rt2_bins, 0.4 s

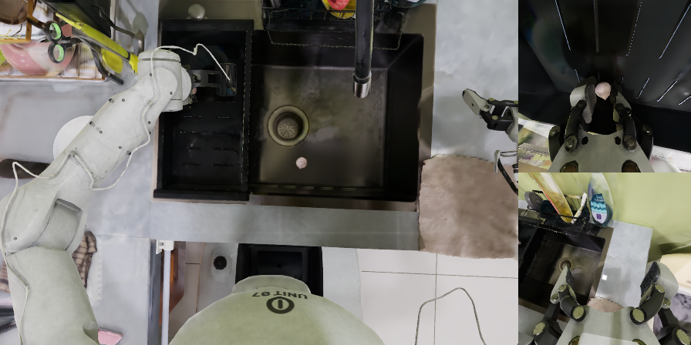R 460 -354 426, 79 21 -58, 25 -97 -1, 120. L 494 229 168, 17 1 -99, -98 -4 -17, 21. Camera 295 7 1075, 0 6 -100, 3 -100 -6

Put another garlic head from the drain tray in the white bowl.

0 128 128 128 128 128 128 0 122 128 156 134 130 130 255
